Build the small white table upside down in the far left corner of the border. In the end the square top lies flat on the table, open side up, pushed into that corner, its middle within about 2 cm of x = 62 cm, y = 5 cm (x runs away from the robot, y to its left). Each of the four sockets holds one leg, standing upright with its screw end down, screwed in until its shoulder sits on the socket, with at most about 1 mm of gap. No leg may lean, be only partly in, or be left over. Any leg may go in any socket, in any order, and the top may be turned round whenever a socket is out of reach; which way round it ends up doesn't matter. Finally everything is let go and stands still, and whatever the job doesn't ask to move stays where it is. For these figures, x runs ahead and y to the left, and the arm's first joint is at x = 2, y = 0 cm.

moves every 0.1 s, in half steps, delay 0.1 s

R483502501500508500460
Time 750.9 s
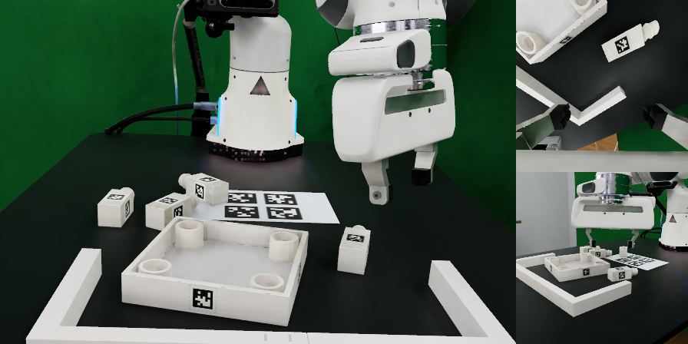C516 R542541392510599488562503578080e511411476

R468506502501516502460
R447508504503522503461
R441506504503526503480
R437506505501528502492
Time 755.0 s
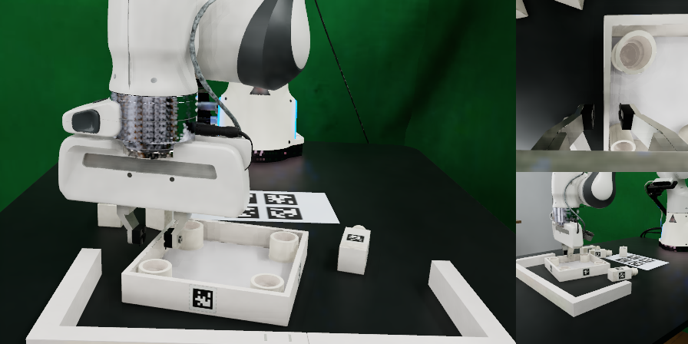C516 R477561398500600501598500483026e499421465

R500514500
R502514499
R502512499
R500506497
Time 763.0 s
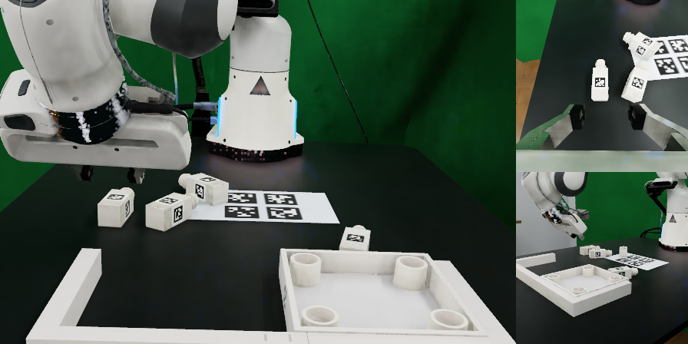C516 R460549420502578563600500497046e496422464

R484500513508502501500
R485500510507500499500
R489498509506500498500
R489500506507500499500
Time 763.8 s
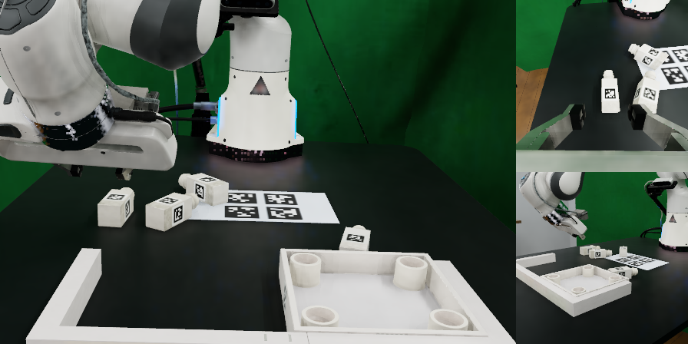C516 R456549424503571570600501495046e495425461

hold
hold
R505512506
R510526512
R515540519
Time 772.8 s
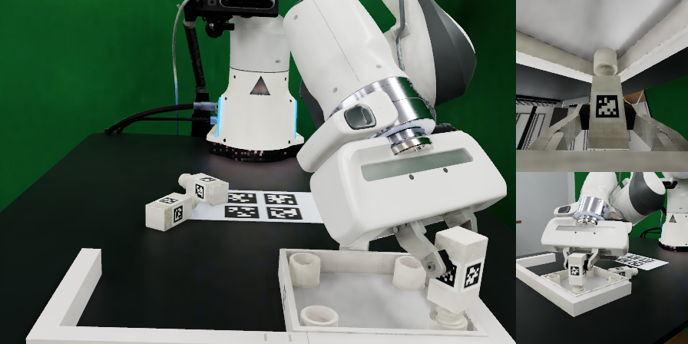C516 R547548363541571443581500558030e484443452

R499510498
R499508498
R499508498
R499508498
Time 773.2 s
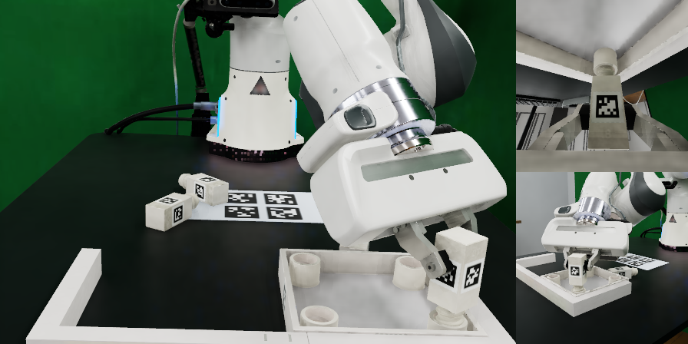C516 R547548363541571442581500558030e484444452

R499508498
R499508498
R499508498
R499508498
R499508498
R499508498
R499508498
R499508498
R499508498
R499508498501500502538
R499508498501500502538
R502502499513500510526
R503498500525500518506
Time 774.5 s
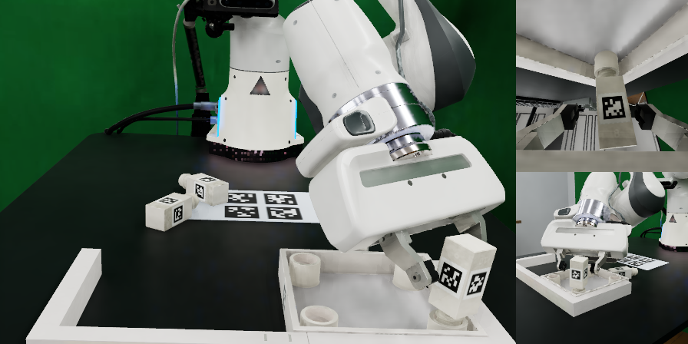C516 R547549363540572444581500558064e486443452

R503490497532500523500
R506492498529502523500
R493506501529498523500
R494504499528494521500
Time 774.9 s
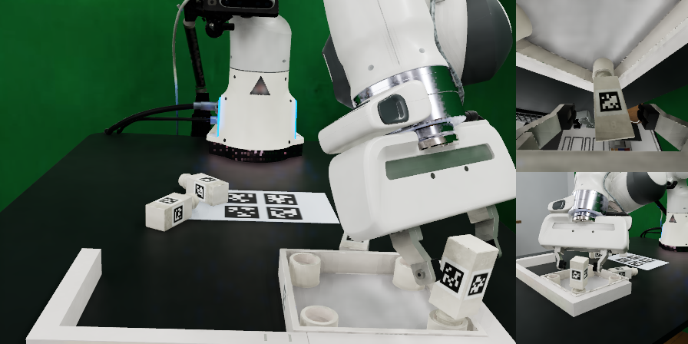C516 R548549363529587461580500559067e503431456

R496498498528490521500
R496498498527486524500
R497498500527484524500
R496496498526484525500
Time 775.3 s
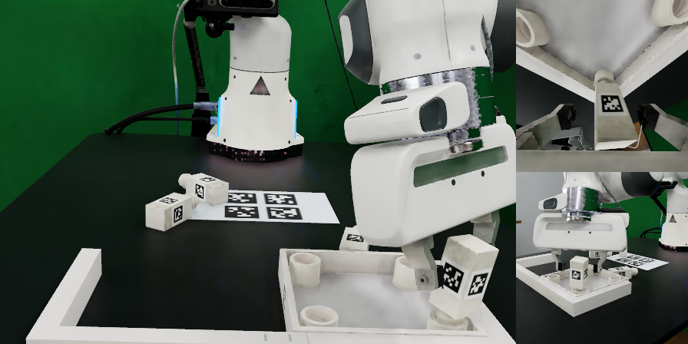C516 R548549364517597482574500567067e515429459

R493498498526484525500
R496500498524484527500
R500498497513474516500
R499496496502466506500
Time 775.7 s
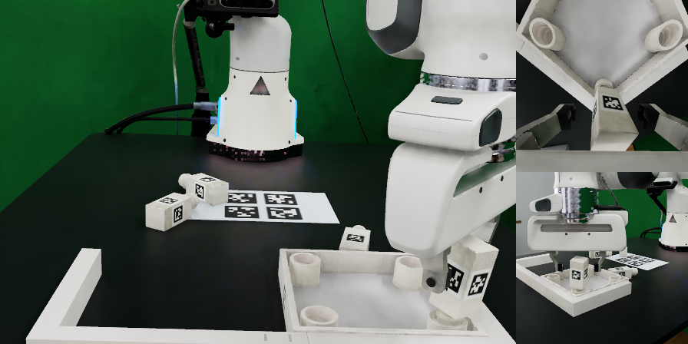C516 R548549364501600500563500577067e520431458

R493500501500440500500
R494500499500416500500
R498500501502410499500
R497500500502412499500
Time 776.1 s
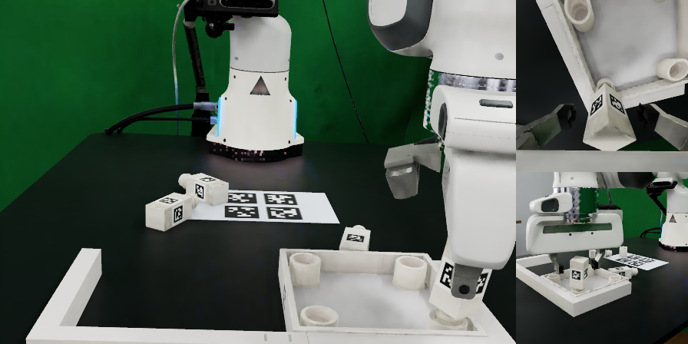C516 R547549364499600500517500599067e518432457

R497498500502412499500
R499498498500412500500
R497498500500434500500
R498500501502456499500
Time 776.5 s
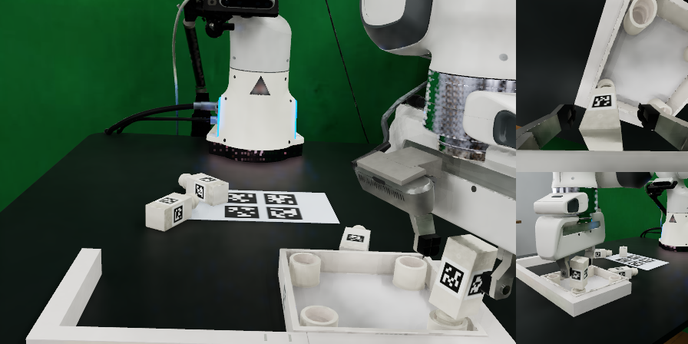C516 R547549363500600500454500589067e513432456

R498498501502478499500
hold
hold
hold
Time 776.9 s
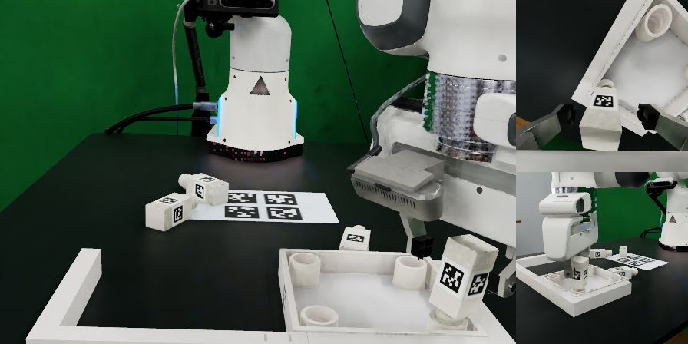C516 R547549364500600500441500581067e511433455

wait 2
R504500499503504516460
R512502498505508529460
R517500496503506523473
R507502497501502507493
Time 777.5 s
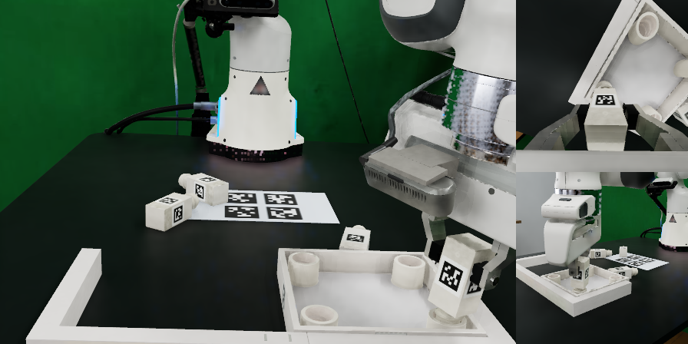C516 R548549364488599503444491583032e515434455

R495502497
R497502500
hold
R498502501498500491500
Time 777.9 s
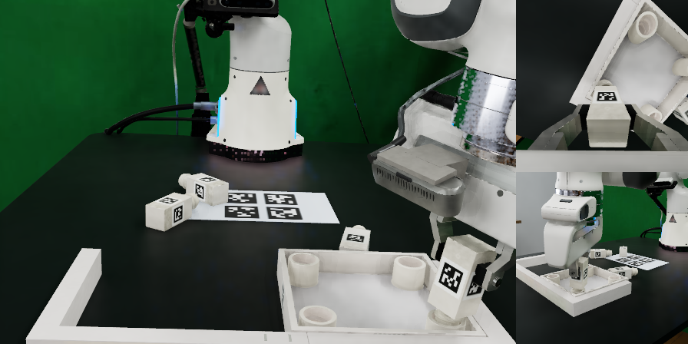C516 R548549363487599503445490583030e516434455

R494502502496500485500
R491502502495500481500
R490502503496500483500
R493502501498520488500
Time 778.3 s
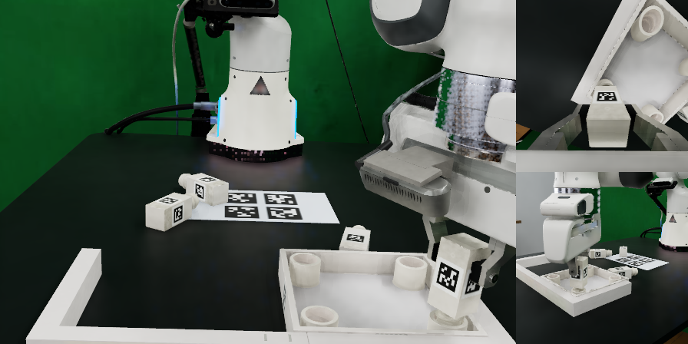C516 R548549364497600500444498583030e513433456

R496502501499540496500
R500502500501570502500
R501502502500594503500
R500502500498600501500
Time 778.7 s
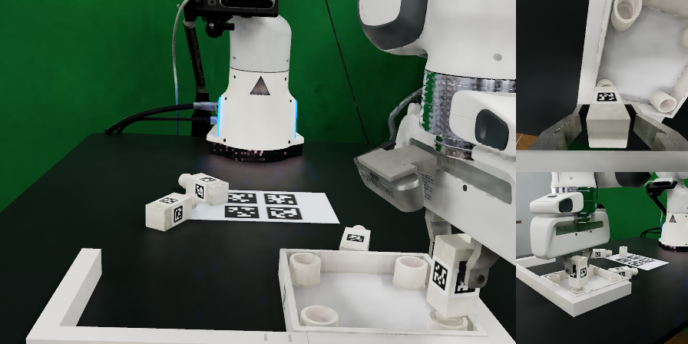C516 R547549364500600501483500598030e514432456

R500502500498600501500
R498502501500600500500
R498502501501600502500
R498502501500602500500
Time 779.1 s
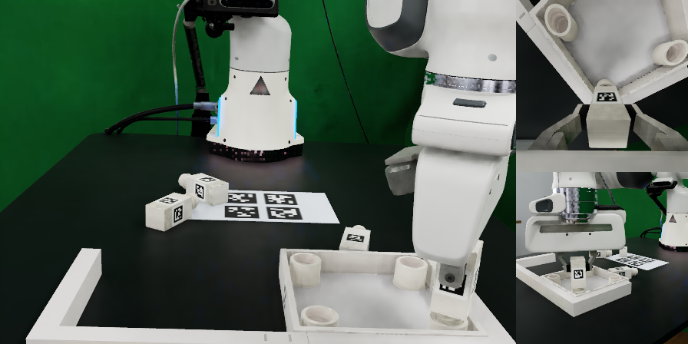C516 R547549364500600500556500583030e520432458

R500502500498602501500
R500502500500600503500
R501502502501600502500
R500502500500602500500
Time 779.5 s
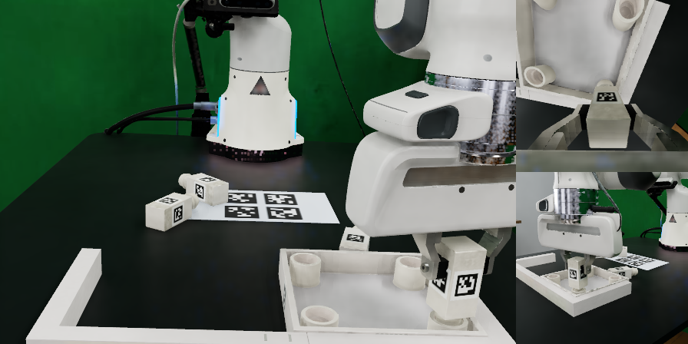C516 R547549364500600500598500519030e526432460

R500502500500602500500
R500502500501600502500
R500502500501600502500
R502502499501600502500
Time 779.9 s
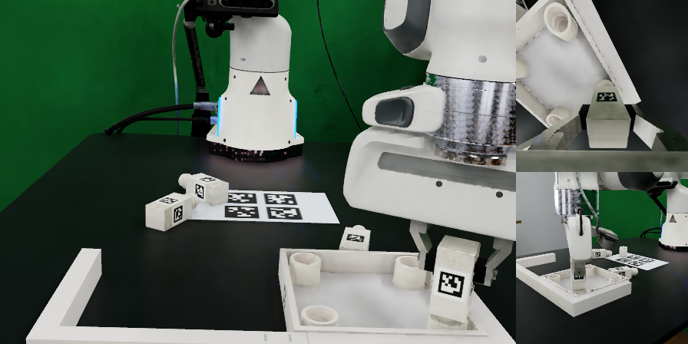C516 R547550364500600500583500444030e532433461

R502502499500600500500
R502502499500576500500
R500502500501550502500
R500500500501524502529
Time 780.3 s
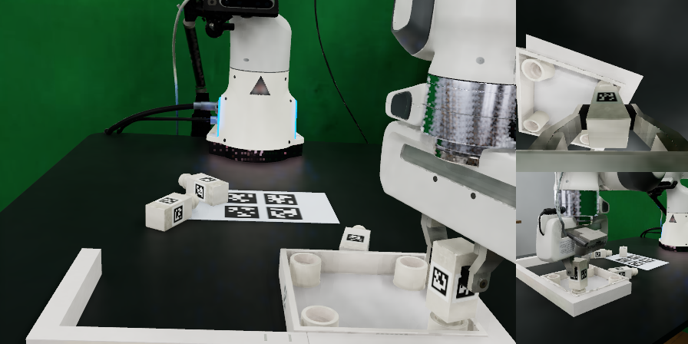C516 R547550364500600500534500406030e537434463

R500500500501506502529
R500498500500480500517
R499498498500460500500
R500498500502430499500
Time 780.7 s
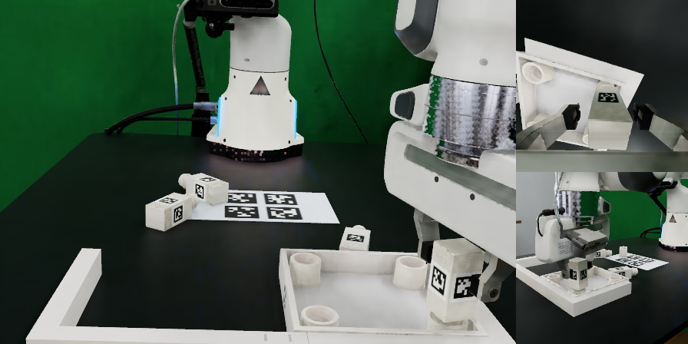C516 R547550364499600500538500407058e537434463

R497498500502406499500
R499498498500398497500
R497498500500396497500
R501498502502398499500
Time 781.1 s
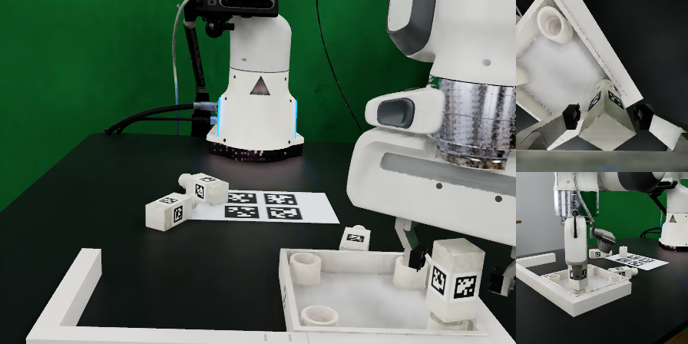C516 R547550364499600500589501454058e532433461

R498496501500398500500
R500498500499398498500
R498498501500398497500
R497498500502398499500
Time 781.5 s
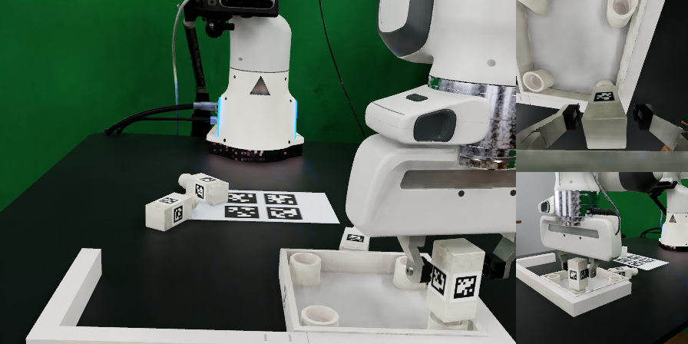C516 R547550364499600500595501531058e526432459

R497496500502398499500
R500496500502398499500
R500496500502398499500
R499498498500398500500
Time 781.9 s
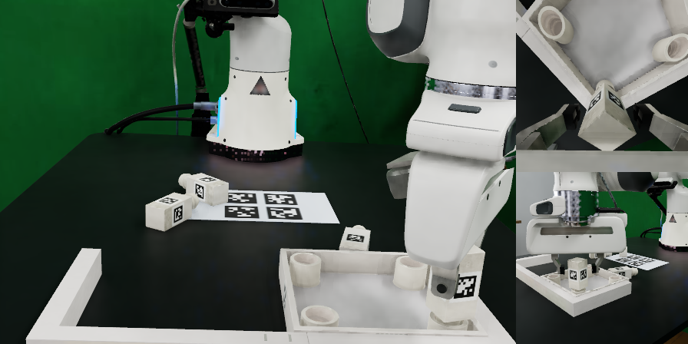C516 R547550364499600500545500589058e519432457

R499500498500396500500
R499500498502396499500
R499498498502398499500
R497496497502398499500
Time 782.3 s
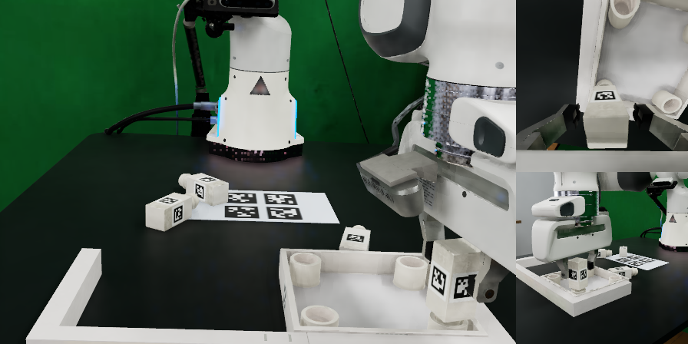C516 R547550364500600500467500594058e513433456

R499500498500398500500
R499500498501398502500
R499500498503398500500
R499498498502398499500
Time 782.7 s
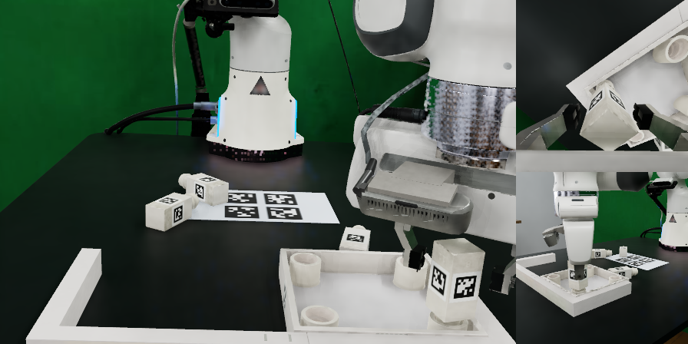C516 R547550364499600500410500543058e507434454

R496498495502400499500
R496498498500424500500
R499498498500448500500
R500498500500476500500
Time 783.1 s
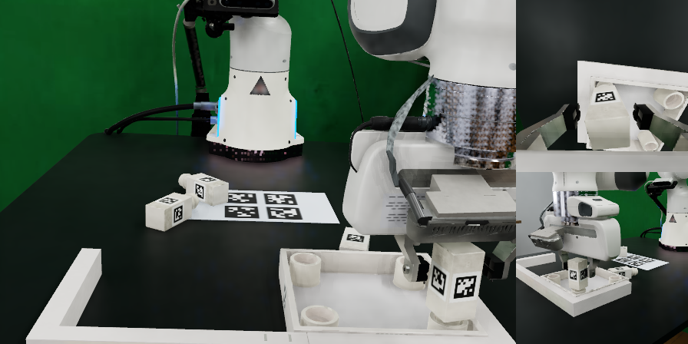C516 R547550364500600500402500479058e502436453

hold
hold
hold
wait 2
R499498498500498500469
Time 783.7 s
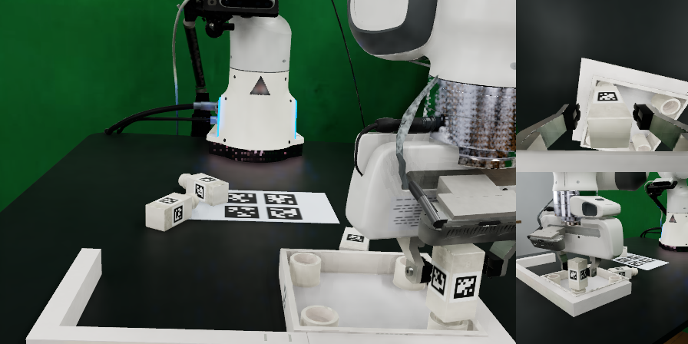C516 R547550364500600500404500473058e502436453

R500500497500496500468
R500500497500498500482
hold
R499502498500520500500
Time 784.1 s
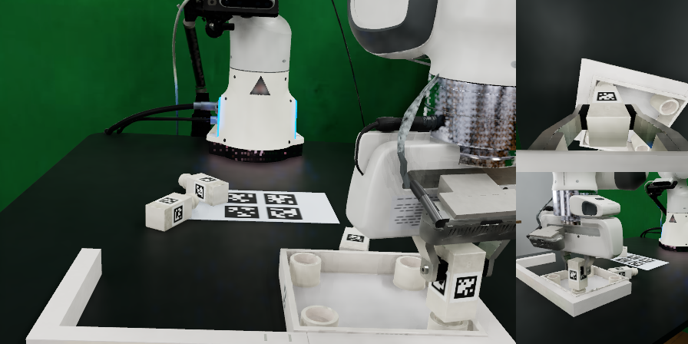C516 R547550364500600500404500472030e502436453

R499502498500538500500
R500502500500568500500
R500502500500594500500
R501502502498600501500
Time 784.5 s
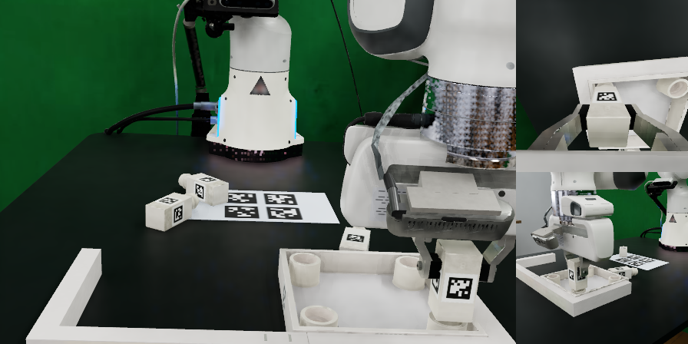C516 R547550363501600501401501513030e503436453

R501502502498600501500
R501502502498602501500
R501502502500602500500
R501502502500600500500
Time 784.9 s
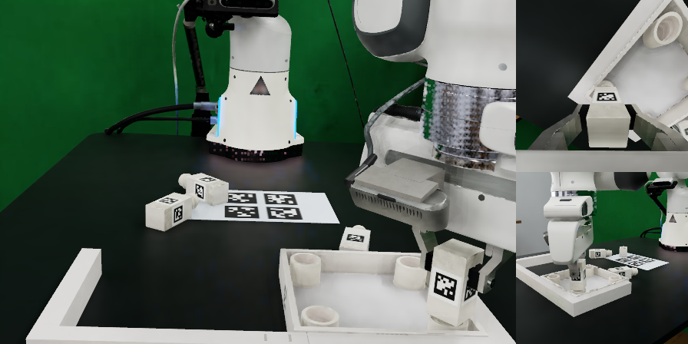C516 R547550363500600500439500579030e509434455

R501502502498600501500
R501502502498600501500
R501502502498600501500
R500502500498600501500
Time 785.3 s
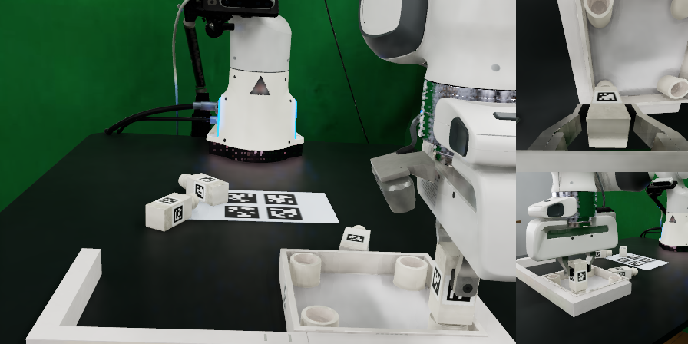C516 R547551364500600501513499599030e515433456

R500502500498602501500
R500500500498602501500
R500500500498600501500
R500500500498600501500
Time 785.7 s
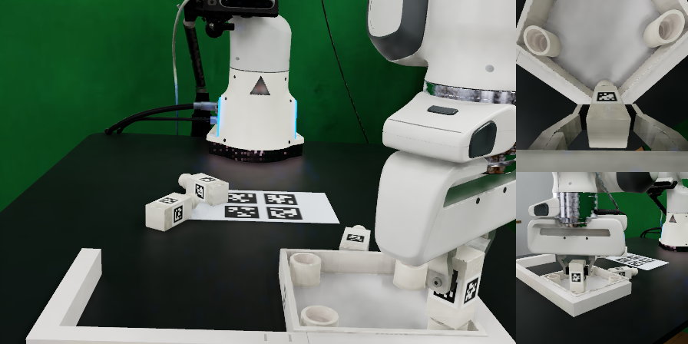C516 R547551364500600501579500561030e521433458

R500500500498600501500
R500502500500600500500
R500500500500602500500
R500500500498602501500
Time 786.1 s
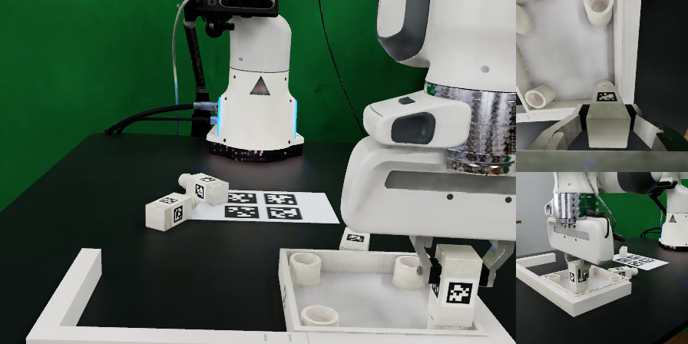C516 R547551364500600501599500488030e528433459

R502502499500600503500
R502502499498600501500
R500500500500602500500
R500500500500600500500
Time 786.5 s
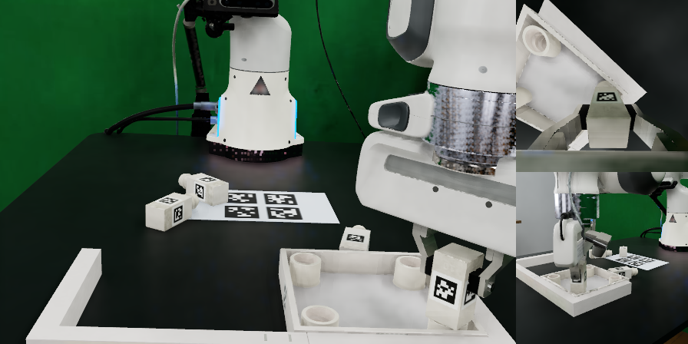C516 R547551364500600500561500421030e534434461

R502500499501600502500
R502500499500576503500
R502500499498550501500
R499500498499524498529
